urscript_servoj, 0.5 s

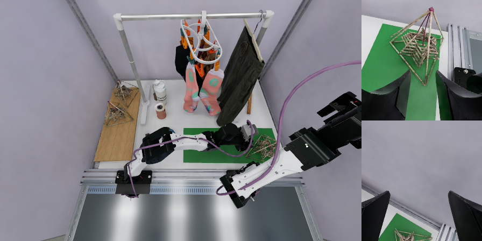R joints -64 42 81 -42 -2 0, 107 -504 462, 47 -88 -6, -88 -47 0, 86. L joints -74 125 89 23 11 -6, 142 -313 163, 8 -97 -22, -98 -11 15, 37. Camera -122 17 865, 49 3 -87, 0 -100 -3
servoj([-1.1146, 0.7388, 1.4183, -0.7378, -0.0349, 0.0045]) # right
rq_move(0) # right
servoj([-1.2876, 2.1894, 1.5620, 0.3995, 0.1941, -0.1027]) # left
rq_move(146) # left

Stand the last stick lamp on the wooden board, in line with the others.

servoj([-1.3136, 2.3905, 1.8710, 0.2694, 0.2068, -0.0840]) # left
rq_move(143) # left
